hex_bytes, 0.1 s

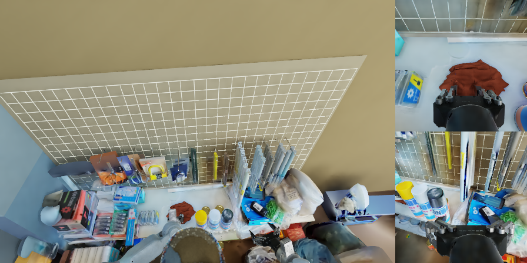R 275 1085 384, -29 56 77, 93 -1 36, 104. L -171 1268 523, -5 80 60, 100 0 8, 42. Camera 1283, -2 71 70, 100 3 0

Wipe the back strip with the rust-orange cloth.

8008008008008008000008708088467FB7F7809FFF
